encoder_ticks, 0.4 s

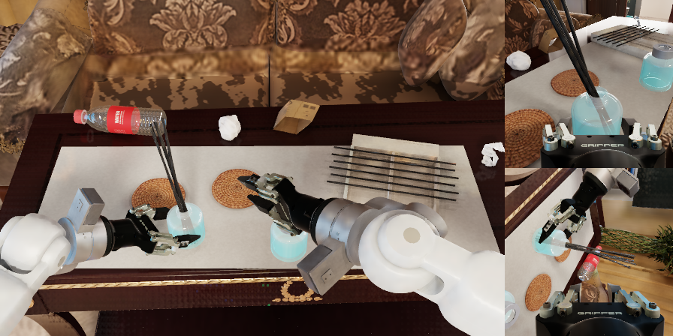R joints 18 41 -47 110 -13 -13 -32, 603 23 214, 68 63 -38, 17 37 91, 36. L joints 3 -39 33 -77 -55 22 34, 673 144 34, 51 -70 -50, -81 -58 -1, 68. Camera 8 -3 886, 69 2 -72, 1 -100 -2
2256,2517,1516,3299,1900,1905,1683,36,2080,1601,2428,1170,1427,2300,2440,68

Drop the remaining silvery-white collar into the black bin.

2185,2476,1572,3338,2043,1804,1728,43,2069,1603,2426,1166,1423,2314,2443,58
